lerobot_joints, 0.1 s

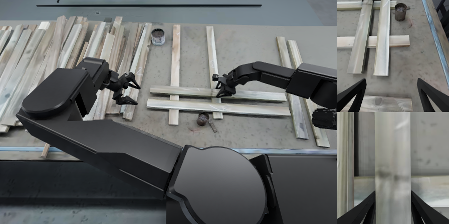R joints -64 15 90 -60 -58 36 43, 482 19 35, 1 43 -90, 100 -6 -2, 49. L joints 83 -67 -104 67 -5 -69 55, 379 427 160, -3 -71 -70, -100 5 -1, 80. Camera -3 277 752, 45 1 -89, 1 -100 -1
{"right_j1.pos": -63.9, "right_j2.pos": 14.7, "right_j3.pos": 90.1, "right_j4.pos": -60.2, "right_j5.pos": -58.2, "right_j6.pos": 36.1, "right_j7.pos": 42.7, "right_grip.pos": 49, "left_j1.pos": 82.5, "left_j2.pos": -67.2, "left_j3.pos": -103.7, "left_j4.pos": 67.0, "left_j5.pos": -5.5, "left_j6.pos": -69.1, "left_j7.pos": 55.4, "left_grip.pos": 80}

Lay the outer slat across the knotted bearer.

{"right_j1.pos": -64.1, "right_j2.pos": 14.2, "right_j3.pos": 90.1, "right_j4.pos": -60.0, "right_j5.pos": -57.9, "right_j6.pos": 36.0, "right_j7.pos": 42.8, "right_grip.pos": 6, "left_j1.pos": 82.5, "left_j2.pos": -67.2, "left_j3.pos": -103.7, "left_j4.pos": 67.0, "left_j5.pos": -5.5, "left_j6.pos": -69.1, "left_j7.pos": 55.4, "left_grip.pos": 81}
